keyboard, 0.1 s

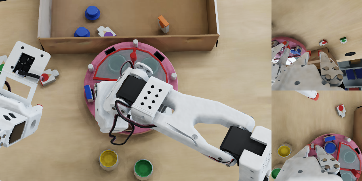R -47 658 269, -28 94 19, -3 -20 98, 7. L -149 613 259, 20 83 52, -92 -3 40, 16. Camera 700, 1 91 42, 100 -1 0

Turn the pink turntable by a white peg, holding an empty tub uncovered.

R> s1 x7 L> x1
